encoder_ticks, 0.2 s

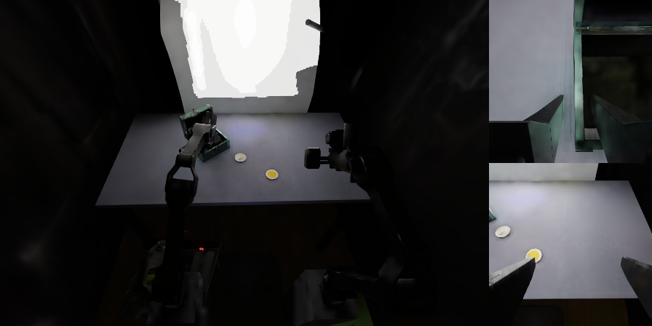R joints 1 71 74 -44 0 0, 356 -245 265, 75 1 -66, 1 -100 0, 86. L joints -9 143 128 -52 -24 -42, 578 233 55, 43 35 -83, 63 -78 -1, 27. Camera -129 53 804, 64 -3 -76, -2 -100 2
2055,2854,2886,1547,2044,2047,86,1951,3671,3509,1462,1772,1571,27

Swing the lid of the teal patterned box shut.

2055,2854,2886,1547,2044,2047,86,1951,3671,3506,1464,1772,1571,26
